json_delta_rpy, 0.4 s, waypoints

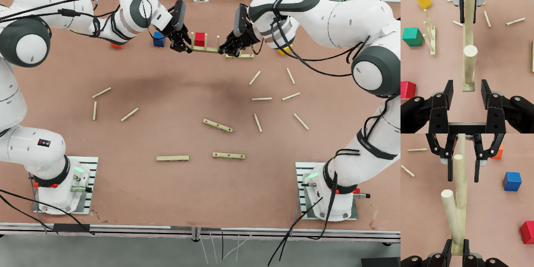R 487 -89 203, 7 70 -71, 100 -10 0, 17. L 501 42 202, -7 -63 -77, -100 10 0, 43. Camera -315 0 1169, 40 -1 -91, 2 -100 2

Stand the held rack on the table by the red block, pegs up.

{"right": {"position": {"x": 0.3, "y": 0.0, "z": 0.3}, "rotation": {"roll": 0.0, "pitch": -0.1, "yaw": 0.0}, "grip": 0.00}, "left": {"position": {"x": 0.1, "y": 1.2, "z": 0.9}, "rotation": {"roll": 0.5, "pitch": 0.0, "yaw": 0.0}, "grip": 0.04}}
